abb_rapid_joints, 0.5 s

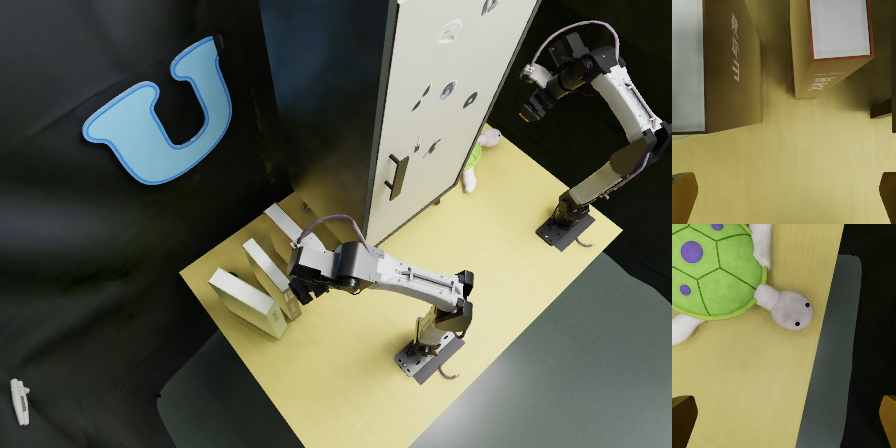R joints -13 82 96 -82 -7 -25, 296 -358 270, 39 3 -92, 22 -97 6, 94. L joints 40 89 109 -88 17 37, 271 476 302, 46 1 -89, 0 -100 -1, 94. Camera -37 668 1264, 35 -29 -89, -64 -77 0
T_ROB_R: MoveAbsJ [-13.3,82.5,96.2,-82.0,-6.5,-25.0], vmax, fine, tool0;
T_ROB_R: g_MoveTo 94.0;
T_ROB_L: MoveAbsJ [40.0,89.2,109.2,-88.2,17.3,37.1], vmax, fine, tool0;
T_ROB_L: g_MoveTo 94.0;

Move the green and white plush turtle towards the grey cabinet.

T_ROB_R: MoveAbsJ [-15.4,103.1,95.0,-76.3,-10.7,-75.5], vmax, fine, tool0;
T_ROB_R: g_MoveTo 89.5;
